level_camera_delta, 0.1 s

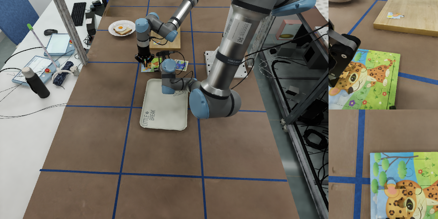R -141 953 1071, 0 100 1, 100 0 3, 11. L -29 965 1040, -16 72 68, 98 1 22, 0. Camera 984, -1 81 59, 100 1 0

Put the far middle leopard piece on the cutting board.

R501493505500500500489 L501502498499500500500
